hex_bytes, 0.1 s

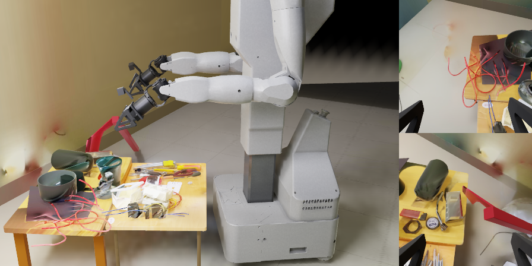R -338 530 2067, -77 63 3, -9 -15 98, 89. L -293 509 1476, -78 60 -15, -8 15 99, 89. Base. Camera 908, 0 34 94, 100 0 0

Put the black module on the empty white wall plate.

7BB7F283980080080001F7B980D837800800800027800800800
